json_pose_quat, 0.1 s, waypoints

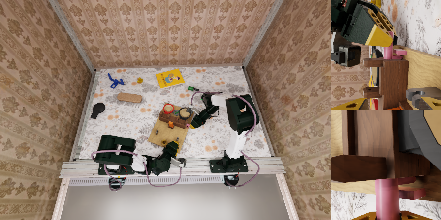R 230 -125 44, -35 66 -67, 69 -30 -66, 14. L 100 -28 82, 74 -63 -24, -27 5 -96, 34. Camera -169 16 958, 49 2 -87, -1 -100 -3
{"right": {"position": [0.230, -0.125, 0.044], "rotation": [0.409, -0.806, -0.428, 0.001], "gripper": 0.014}, "left": {"position": [0.100, -0.028, 0.082], "rotation": [0.219, -0.378, 0.692, -0.575], "gripper": 0.034}}

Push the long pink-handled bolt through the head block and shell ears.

{"right": {"position": [0.231, -0.124, 0.046], "rotation": [0.421, -0.804, -0.420, 0.004], "gripper": 0.010}, "left": {"position": [0.100, -0.029, 0.083], "rotation": [0.217, -0.382, 0.692, -0.573], "gripper": 0.035}}
